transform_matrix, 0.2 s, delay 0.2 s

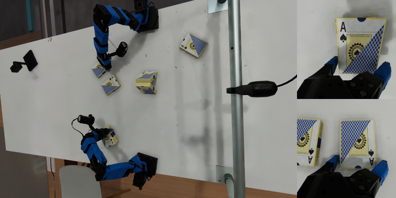R 216 -134 9, 42 35 -84, 59 -80 -4, 74. L 202 187 23, -3 2 -100, 88 47 -2, 75. Camera -251 -32 645, 36 7 -93, -93 -1 -36
right matrix: 0.690 0.593 0.415 0.216 0.481 -0.804 0.350 -0.134 0.541 -0.042 -0.840 0.009; gripper: 0.074
left matrix: -0.471 0.882 -0.031 0.202 0.882 0.472 0.021 0.187 0.033 -0.017 -0.999 0.023; gripper: 0.075

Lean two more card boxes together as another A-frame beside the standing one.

right matrix: 0.695 0.583 0.421 0.215 0.472 -0.811 0.346 -0.140 0.543 -0.042 -0.839 0.005; gripper: 0.025
left matrix: -0.480 0.877 -0.023 0.204 0.877 0.480 0.016 0.188 0.025 -0.013 -1.000 0.024; gripper: 0.024
